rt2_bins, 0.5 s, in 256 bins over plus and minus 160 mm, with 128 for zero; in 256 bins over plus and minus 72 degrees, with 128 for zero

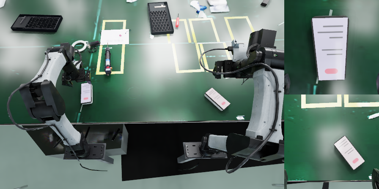R 273 -353 300, 48 1 -88, 0 -100 -1, 98. L 345 349 116, 2 -1 -100, 14 -99 1, 98. Camera -113 -7 848, 46 2 -89, -1 -100 -2

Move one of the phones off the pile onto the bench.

0 128 128 128 128 128 128 0 127 128 124 128 129 128 0
